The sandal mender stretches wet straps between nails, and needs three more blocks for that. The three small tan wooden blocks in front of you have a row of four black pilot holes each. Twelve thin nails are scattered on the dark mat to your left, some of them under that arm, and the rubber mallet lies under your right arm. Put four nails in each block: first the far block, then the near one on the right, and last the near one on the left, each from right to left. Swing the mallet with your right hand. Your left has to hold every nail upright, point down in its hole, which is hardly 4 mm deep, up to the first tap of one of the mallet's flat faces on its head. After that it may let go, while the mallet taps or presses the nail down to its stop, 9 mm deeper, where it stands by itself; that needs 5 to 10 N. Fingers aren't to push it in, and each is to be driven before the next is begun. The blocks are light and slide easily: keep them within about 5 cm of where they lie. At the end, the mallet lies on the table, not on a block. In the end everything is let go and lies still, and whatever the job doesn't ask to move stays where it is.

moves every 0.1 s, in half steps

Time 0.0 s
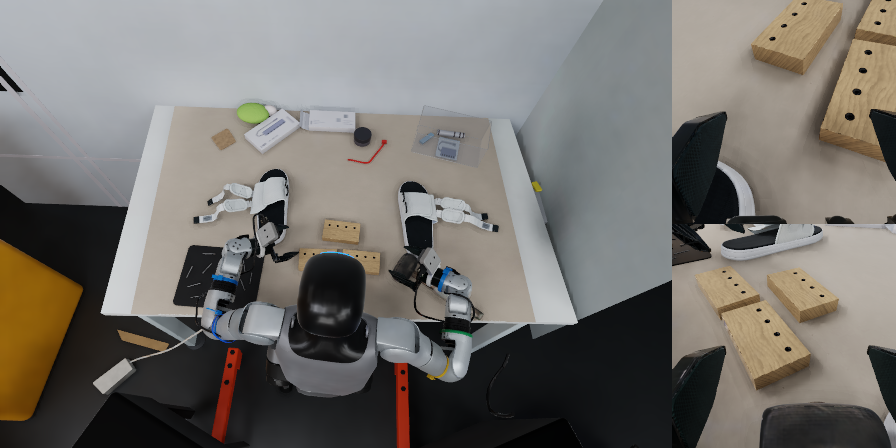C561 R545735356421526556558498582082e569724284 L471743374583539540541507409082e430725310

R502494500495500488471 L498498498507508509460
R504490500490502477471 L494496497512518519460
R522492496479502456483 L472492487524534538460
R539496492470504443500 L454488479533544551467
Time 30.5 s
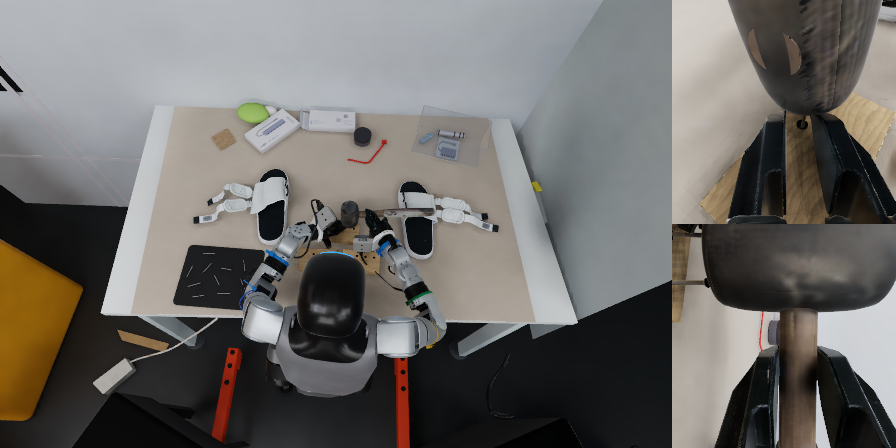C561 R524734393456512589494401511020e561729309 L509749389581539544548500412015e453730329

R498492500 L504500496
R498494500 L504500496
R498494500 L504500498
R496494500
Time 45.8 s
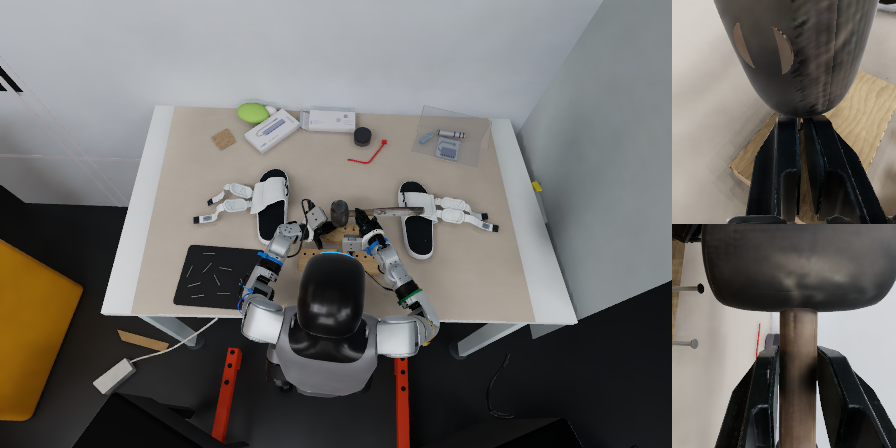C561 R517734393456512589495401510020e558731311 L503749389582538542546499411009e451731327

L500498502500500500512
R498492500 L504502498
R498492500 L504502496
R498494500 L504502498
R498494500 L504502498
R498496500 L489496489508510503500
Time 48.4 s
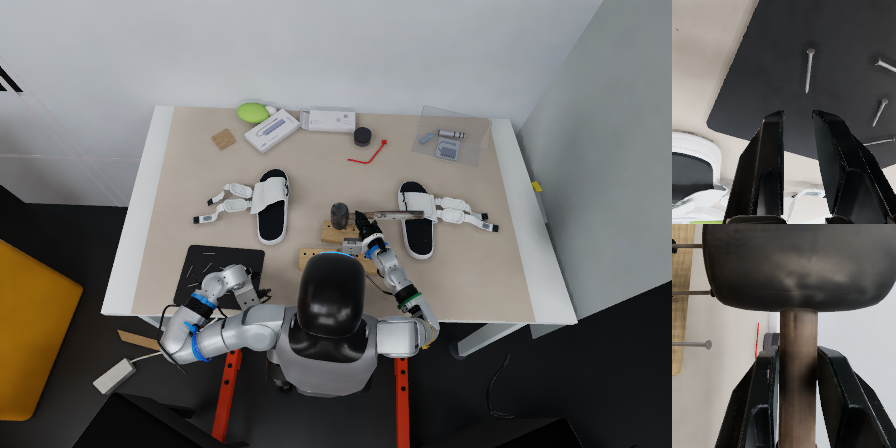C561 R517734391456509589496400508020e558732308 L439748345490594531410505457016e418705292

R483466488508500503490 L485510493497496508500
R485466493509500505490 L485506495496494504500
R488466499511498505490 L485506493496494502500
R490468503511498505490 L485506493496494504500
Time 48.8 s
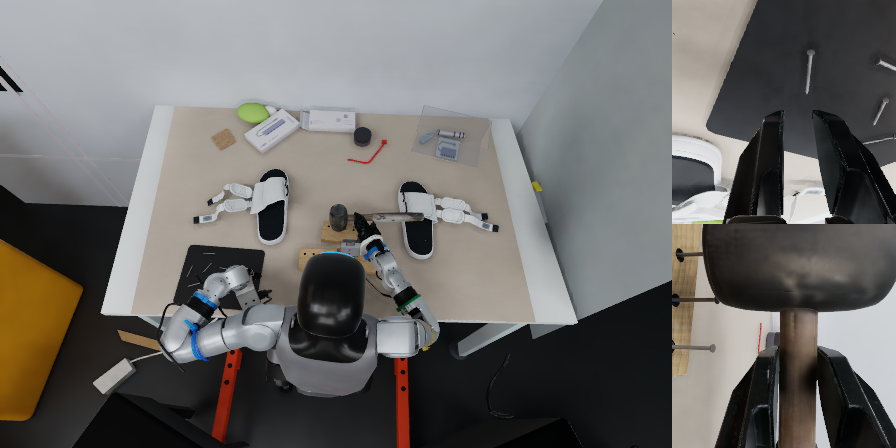C561 R516734390457510590495401509020e558732307 L439749344489594531410503457016e418704293

R490468503513498505490 L485504493496494504500
R490468503513498505490 L490502499
R490468503513498505490 L492502499
R492468503511498505490 L496502498
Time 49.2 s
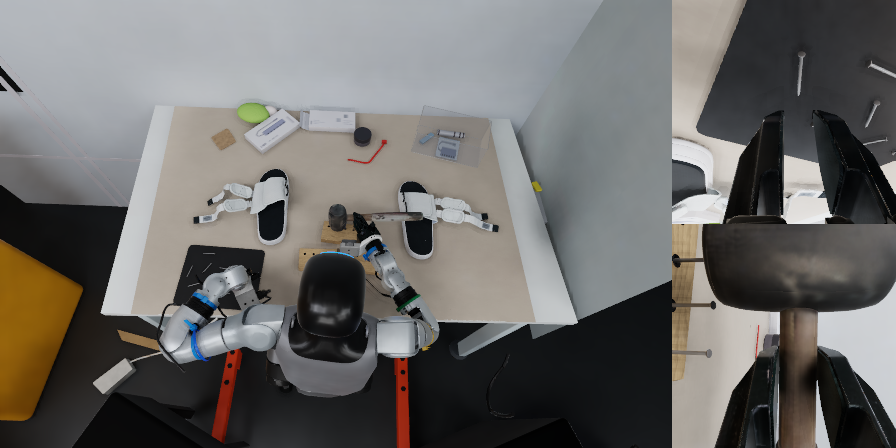C561 R515732390456509589496400507020e558732308 L438749344487594530411502455016e418704292

R496474504509500505490
R500484504506500503490
R502492504
R502496502
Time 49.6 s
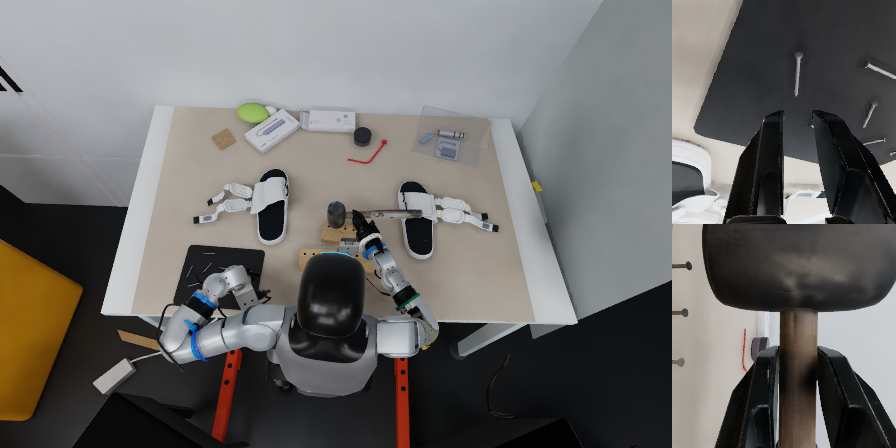C561 R514730390455504589497400504020e557732308 L437749344487594530411502455016e418704292

hold
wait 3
L500508498
L500518496
L500528496
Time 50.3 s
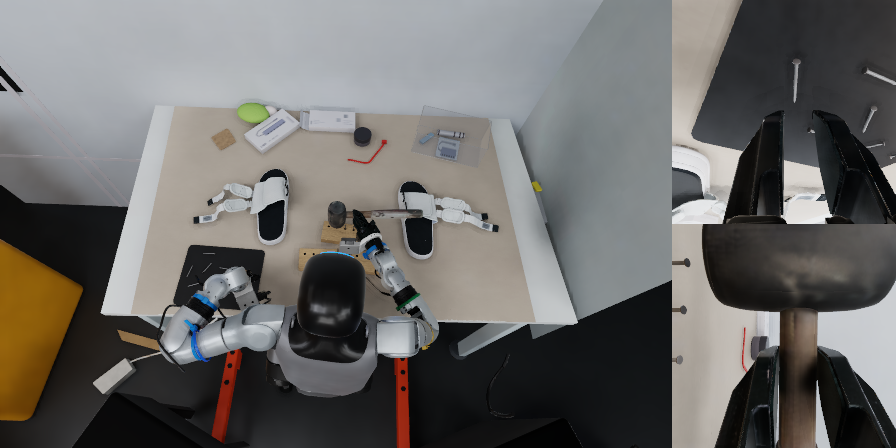C561 R515730390456504590497400504020e557732308 L437751344486594530411501455016e418704292

L500532496
L500530500
L500526500
L500520500
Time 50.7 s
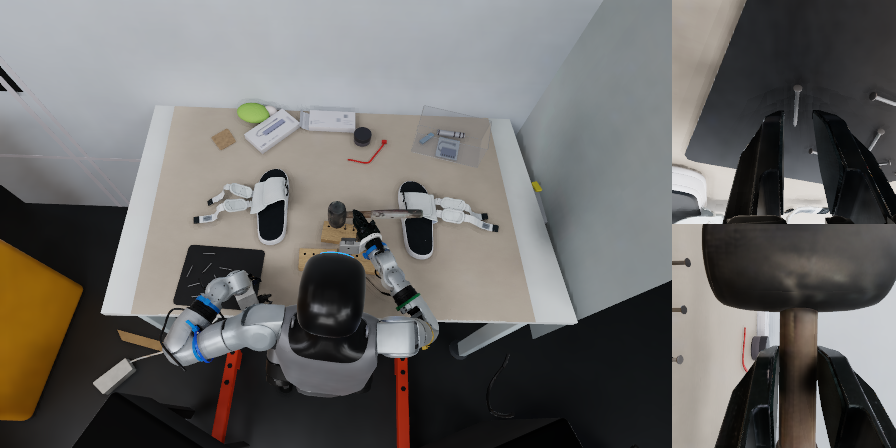C561 R515730390456504590497400504020e557732308 L437756343486594530411501455016e419707291

L500514500
L500508502
L502506500
L502506498
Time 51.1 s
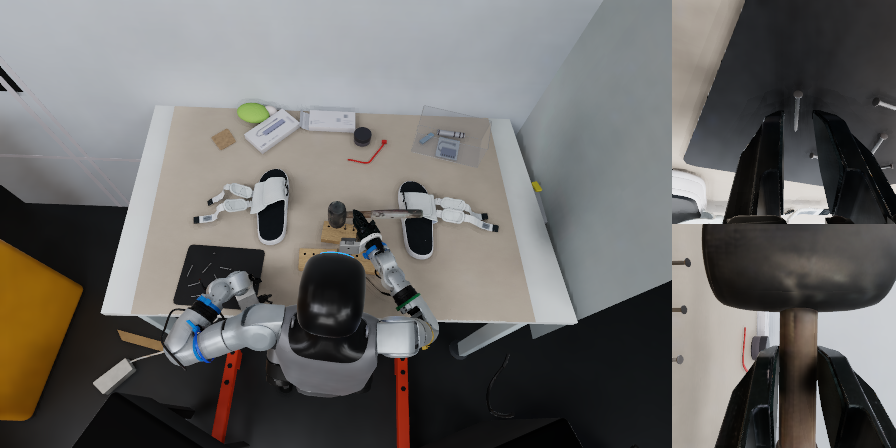C561 R515730390456504590497400504020e557732308 L437756344486594531411501455016e419708292

L502504496
L502504496
L502504496
L502504498
L502504498
L502504496
L502504496
L502504496
L502504498
L502504496
R500496500 L502504498500498496484
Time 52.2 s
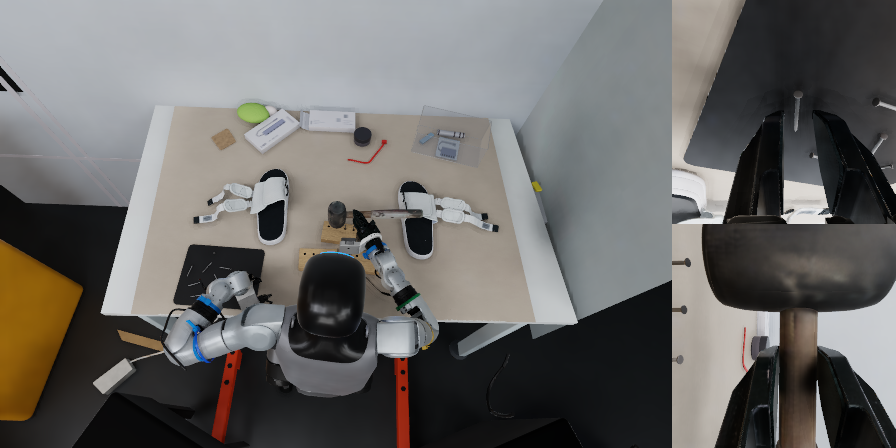C561 R515730390456505590497400504020e557732308 L437756344486594531411502455011e419708292

R500490500504500502490 L502504496500498496484
R496478502511500505490 L500504496498498498494
R494466505517500508490 L500504496
R489462507521500510490 L500492496497494494500
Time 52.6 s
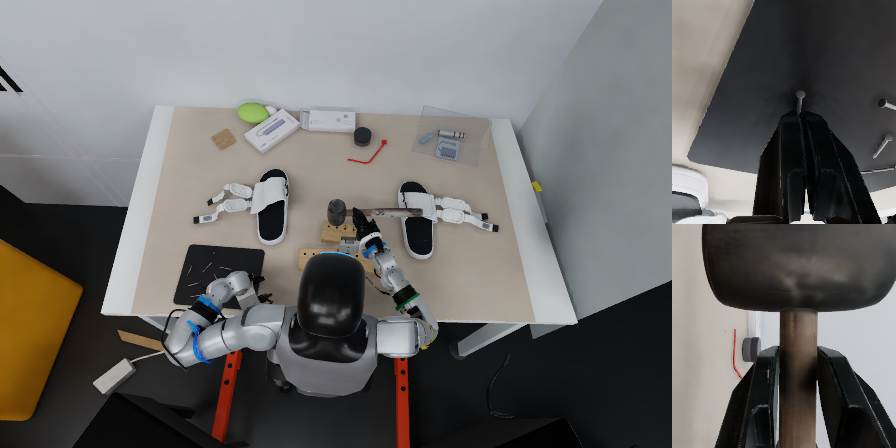C561 R514726390456498590501400499020e557733309 L438756344487594531411503455001e419708291

R487466511523500510490 L502482498499488486500
R483474514521500508490 L513460505501476472500
R481484514517500506490 L524440518506468459500
R483492510508500503490 L548426533504458443500
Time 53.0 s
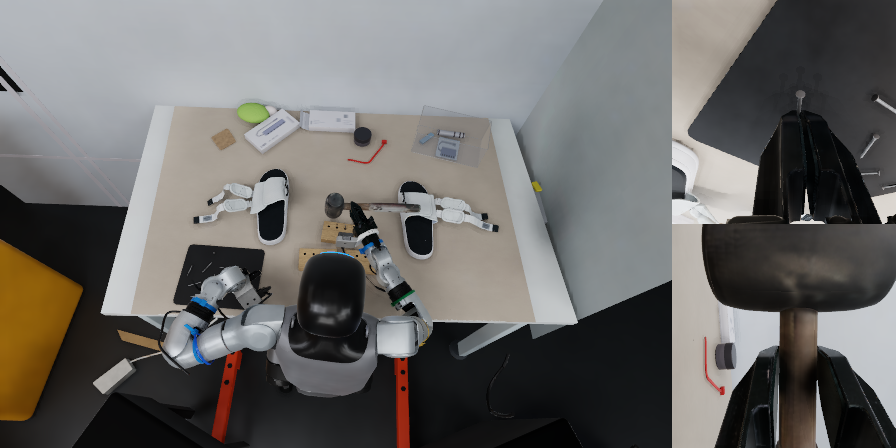C561 R513722393457487589506401488020e554733311 L438752344495596529418513444001e419706290

R485496508 L567422545501454434500
R490496503 L591430561498452426500e490482557
R492498501 L601442566492452422500e493480569
R496498498 L612460575488452421500
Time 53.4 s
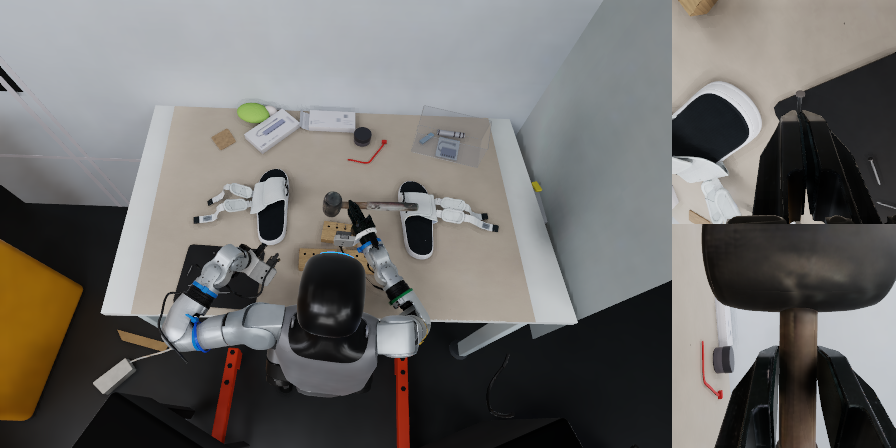C561 R511722393457486589506401487020e553733312 L454738356530590533451544425001e418705301

R494500499 L617472580484452419500
R494498499 L615492581476456422500
R494498499 L613506579470458425500
R496498498 L607522577464460427500
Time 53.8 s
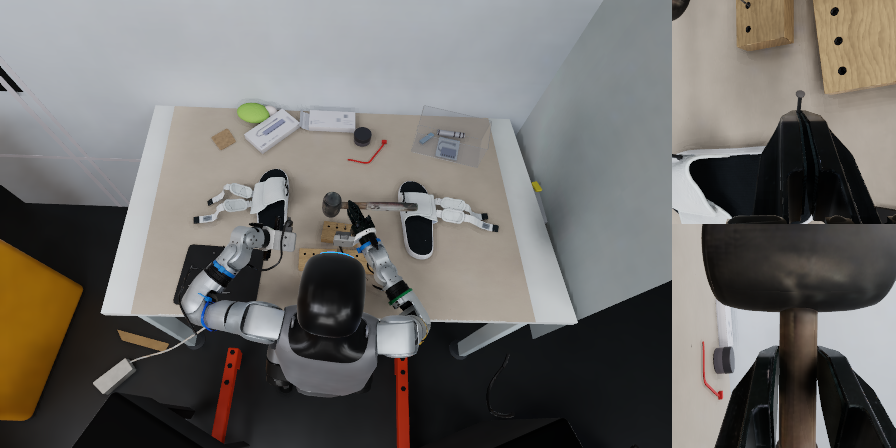C561 R511722393457486589506401487020e553733312 L474735372561571535495548412001e424713316

L601526580465460431500
L589528579465460433500
L582526576465462433500
L563520562466466441500
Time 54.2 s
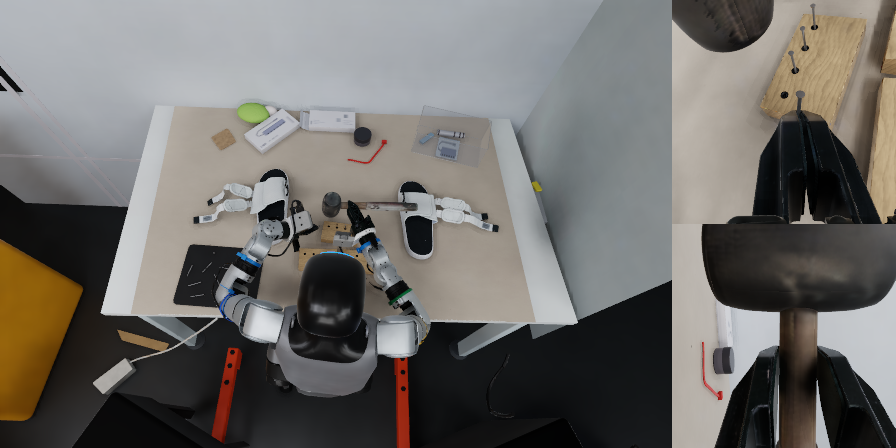C561 R511722393457486589506401487020e553733312 L490742384578551537531520407001e438725325

L552514551471468449500
L532500537480476464500
L523492526487482473500
L512492517496490484500
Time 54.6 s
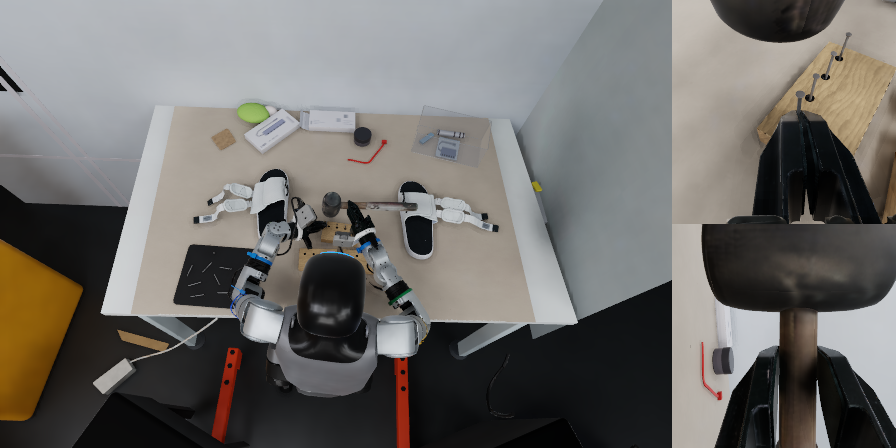C561 R511722393456486589506401487020e553733312 L495747388581540542546499411001e445729326

L509496511501496492500
L507492509506500495500
L507486507506502497500
L507486505
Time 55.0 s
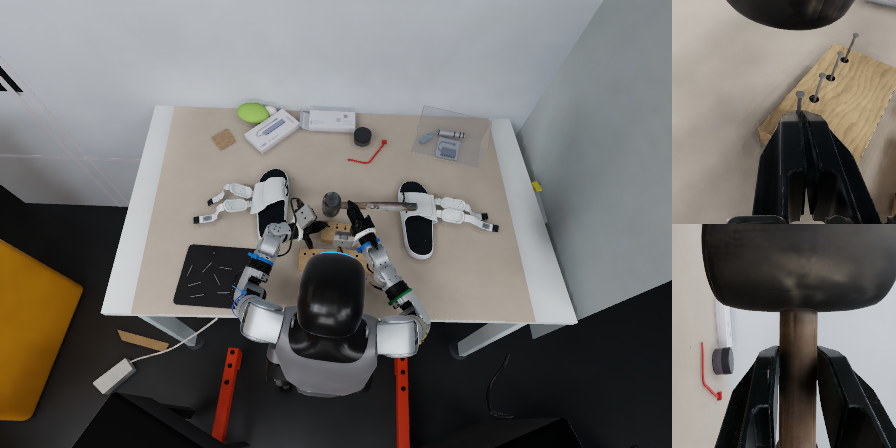C561 R511722393456486589506401487020e553733312 L495748389582539543547498412001e446730326

L507486505
L507484505
L507484505
L507486505
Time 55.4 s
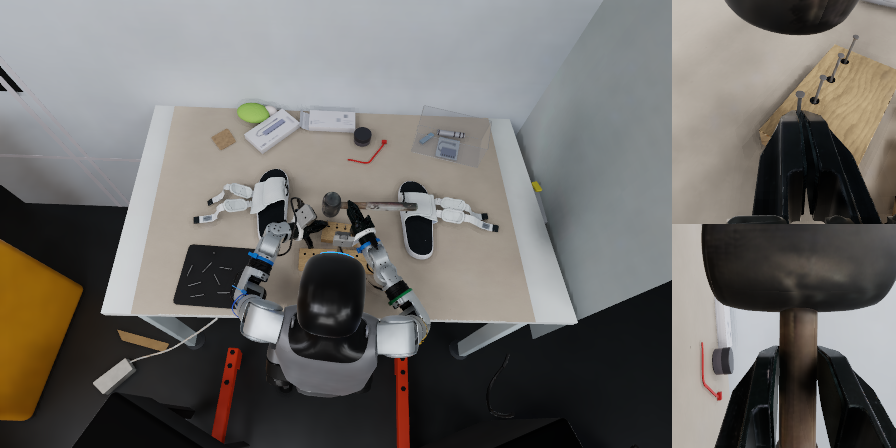C561 R511722393456486589506401487020e553733312 L495747389582539543547497412001e446730326

L506488503
L504492502
L502496500
hold
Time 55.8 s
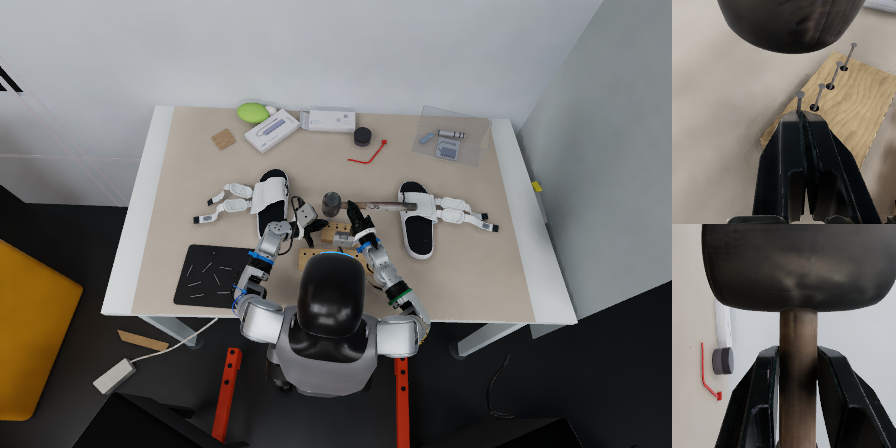C561 R511722393456486589506401487020e553733312 L496746389582538543547499412001e447729327

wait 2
R500504502498500498490 L502502502
R500506502 L502504502
R500510502496500496490 L500506502
R502514502494500497490 L498510502
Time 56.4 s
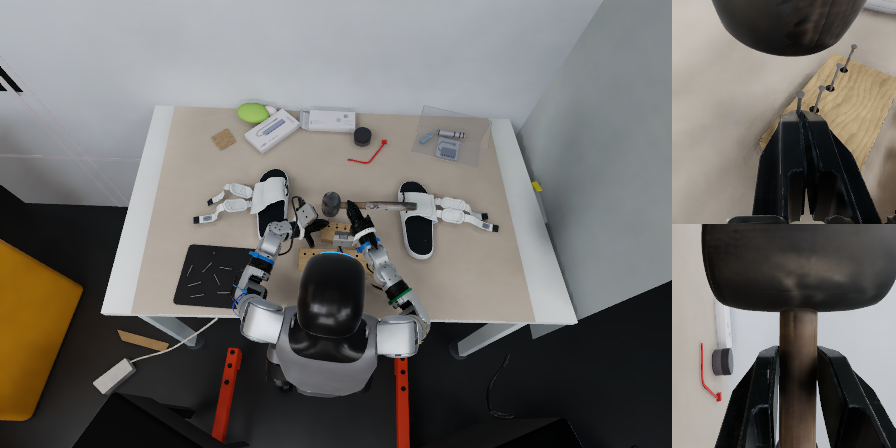C561 R510722393456486589505401487020e553733312 L496746390582537543547499412001e447729327

R502514502491500495490 L498510500
R502514502491500495490 L500512500
R502510502494500497490 L498510500
R502504502 L498512500
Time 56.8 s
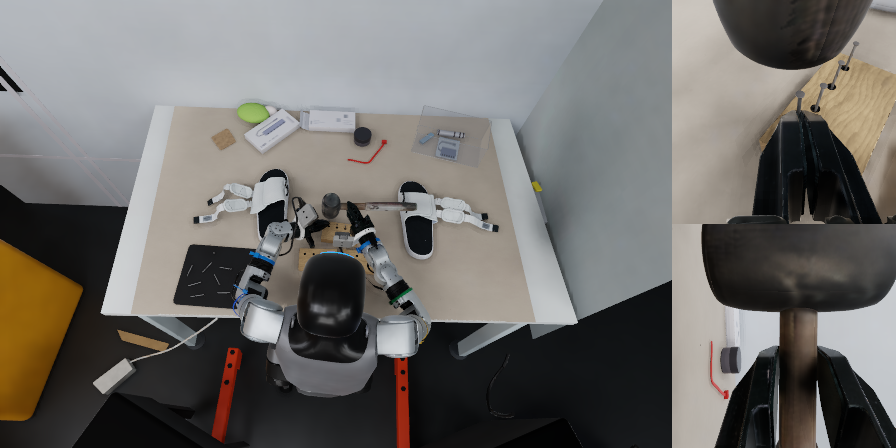C561 R510724394456490589503400490020e553733312 L497747390583537543547499412001e447730327

L498510498
R502504500 L498508498
R502504500 L498506498
L498506498
L498506498
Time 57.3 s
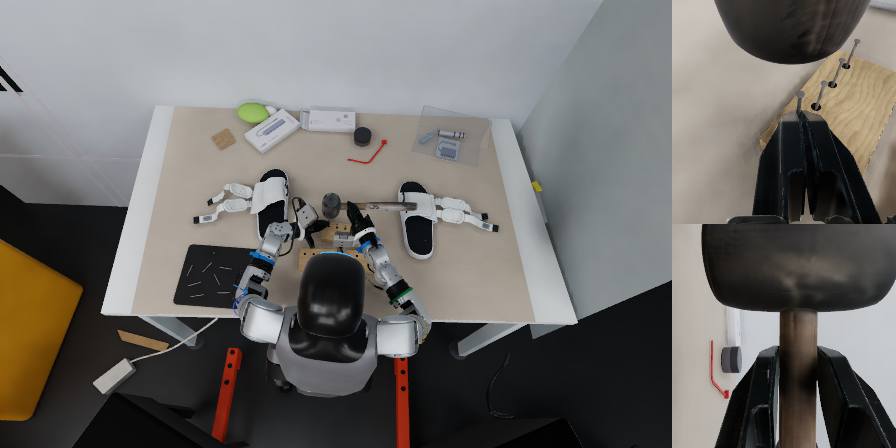C561 R510724394456491589503400491020e553733312 L497748390582537543547499412001e447730327

L498506498
L498504500
hold
hold
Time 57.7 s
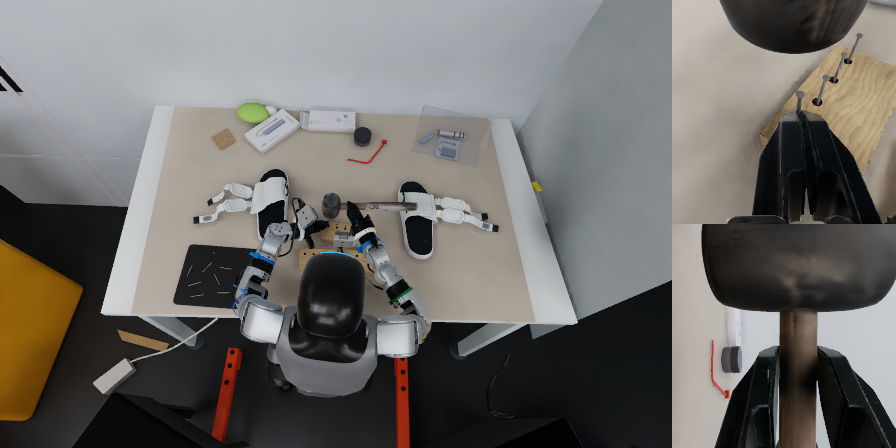C561 R510724394456491589503400491020e553733312 L496748390582538543547499412001e447730326

hold
hold
R500510500494500499490
R500520502489500495490
R500532502483500492490
